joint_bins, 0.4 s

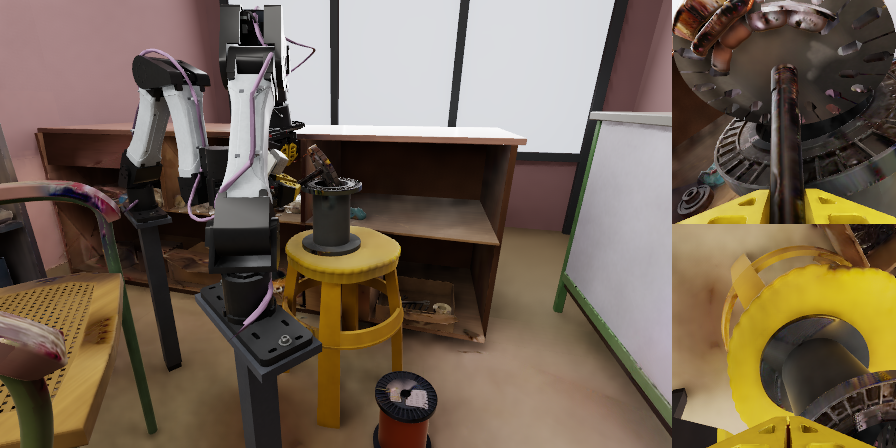R joints 54 128 126 -79 6 -32, 290 56 215, 18 6 -98, 98 -8 17, 0. L joints -72 126 40 85 -67 21, 267 -12 165, 100 -8 -1, -8 -92 -37, 14. Camera -163 -687 346, 60 73 -33, 77 -64 0

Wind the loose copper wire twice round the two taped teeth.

125 122 120 129 126 122 0 128 128 128 128 128 128 0
